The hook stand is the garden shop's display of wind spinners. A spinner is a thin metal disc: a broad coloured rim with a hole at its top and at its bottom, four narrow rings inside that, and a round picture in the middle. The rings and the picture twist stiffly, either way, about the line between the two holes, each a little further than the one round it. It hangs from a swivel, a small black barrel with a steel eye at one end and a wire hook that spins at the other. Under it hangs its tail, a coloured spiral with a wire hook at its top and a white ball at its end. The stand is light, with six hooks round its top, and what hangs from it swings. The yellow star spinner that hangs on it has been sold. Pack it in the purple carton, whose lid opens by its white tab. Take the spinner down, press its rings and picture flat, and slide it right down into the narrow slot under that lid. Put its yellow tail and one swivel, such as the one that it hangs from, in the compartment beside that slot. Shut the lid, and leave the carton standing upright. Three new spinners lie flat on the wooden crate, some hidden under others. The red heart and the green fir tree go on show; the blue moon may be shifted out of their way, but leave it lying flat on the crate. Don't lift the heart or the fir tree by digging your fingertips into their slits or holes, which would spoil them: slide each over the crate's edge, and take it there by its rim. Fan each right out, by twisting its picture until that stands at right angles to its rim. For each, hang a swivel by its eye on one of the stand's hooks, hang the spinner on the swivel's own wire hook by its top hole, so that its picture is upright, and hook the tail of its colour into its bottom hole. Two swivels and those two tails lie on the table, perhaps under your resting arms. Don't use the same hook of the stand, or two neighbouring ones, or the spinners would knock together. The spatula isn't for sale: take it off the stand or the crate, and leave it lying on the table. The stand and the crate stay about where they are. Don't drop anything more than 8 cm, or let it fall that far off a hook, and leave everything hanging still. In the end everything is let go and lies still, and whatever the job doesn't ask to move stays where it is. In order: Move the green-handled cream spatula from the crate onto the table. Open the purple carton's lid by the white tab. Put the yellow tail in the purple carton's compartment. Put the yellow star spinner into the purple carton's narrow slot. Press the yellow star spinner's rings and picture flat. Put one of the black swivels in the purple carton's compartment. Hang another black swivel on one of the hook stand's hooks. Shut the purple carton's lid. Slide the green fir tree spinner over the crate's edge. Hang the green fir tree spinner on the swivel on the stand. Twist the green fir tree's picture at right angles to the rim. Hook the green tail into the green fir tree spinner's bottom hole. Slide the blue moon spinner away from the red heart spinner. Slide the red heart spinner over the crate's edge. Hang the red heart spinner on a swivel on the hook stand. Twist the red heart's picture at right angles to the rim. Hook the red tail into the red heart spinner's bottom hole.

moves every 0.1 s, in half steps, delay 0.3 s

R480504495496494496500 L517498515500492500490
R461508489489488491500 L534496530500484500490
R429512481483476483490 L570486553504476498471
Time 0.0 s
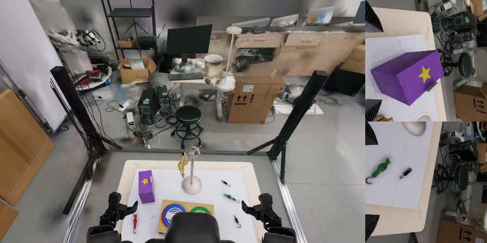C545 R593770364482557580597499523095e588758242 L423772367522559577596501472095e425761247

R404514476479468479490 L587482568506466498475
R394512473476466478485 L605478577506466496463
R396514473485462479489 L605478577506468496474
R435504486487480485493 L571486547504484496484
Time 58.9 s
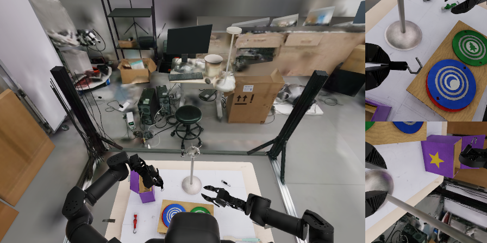C545 R531780380426544550543474587033e630711297 L465769386543590498419538455002e392709321

R566530556468514466500 L439502548528514536499
R568532558468514464500 L437502548529514538499
R568532558468516464500e445502578 L441500546529514538499
R568532558468516464500e431506583 L458500535522512527499
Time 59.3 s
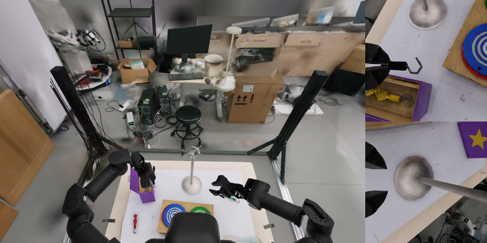C545 R546789389447574541547486587033e627707305 L451770396517597514407521471002e393706323

R568534556466516466500 L472500524515510517499
R570536555466518464500 L483500511509504509499
R574538555467518462500 Le500508498
R559530542474514470500
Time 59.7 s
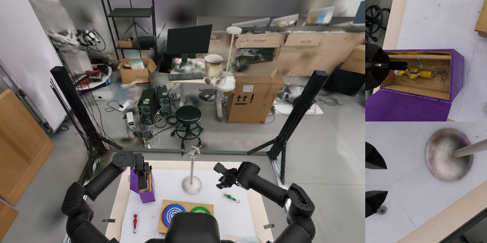C545 R560797399473593523553495584033e614707322 L440771405496595531402502481002e393705323

R552522533480512477500 L504500500
R535512518491508487500 L504500502
R516504507500504494500 L504500502
R506500500
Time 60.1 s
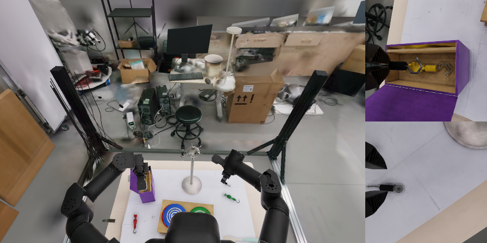C545 R571803408496600503561500580033e593706337 L438771405494594534402500482002e393705323

hold
hold
hold
hold
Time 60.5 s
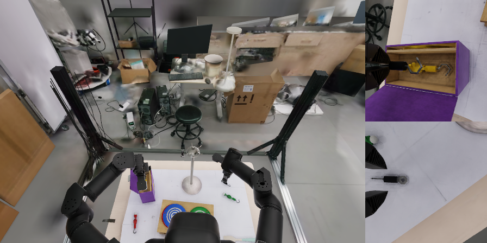C545 R574804410500600501563499578033e586707339 L438771405494594534402500482002e393706323

hold
R502510500 L496512498
R502520498500504500500 L492522499
R500536496498506500500 L486540495
R496546494498506500500 L480552495
R498544494500504500494 L486550493
R500538496500502500494 L492542497
R498526498500502502494 L498530498
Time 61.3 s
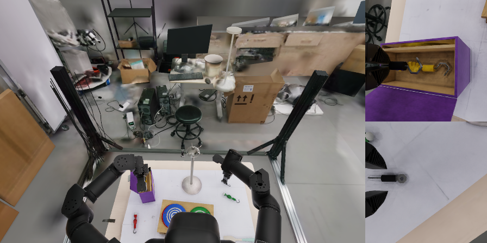C545 R575809410500600501565499576033e585709339 L437776406495594535401501483002e393707322

R496520498 L500522498
R498510500 L500510498498500500517
R496506498 L500504498498500500518
R496504500498498500489 L500502498500500500514
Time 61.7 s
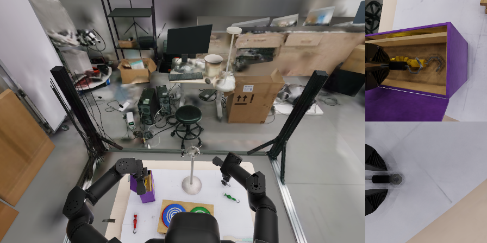C545 R575816409500600501566499575028e582714339 L435784405494594534402500483002e393709322

R496504500498498500489 L500500500500500500506
R498504498500500498476 L500500498
R500504498500500498481
R498504498500500500488
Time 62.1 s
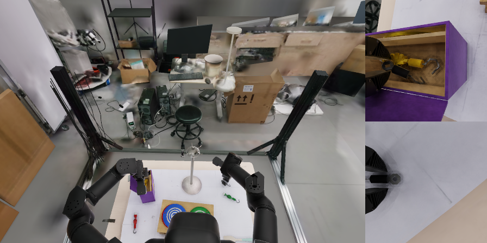C545 R575816410500600500566500575022e581714339 L435785405494594534402500482018e393710322

R498504496500500500488
R496504496500500500488
R496504496 L500494500
R498504496 L500486500
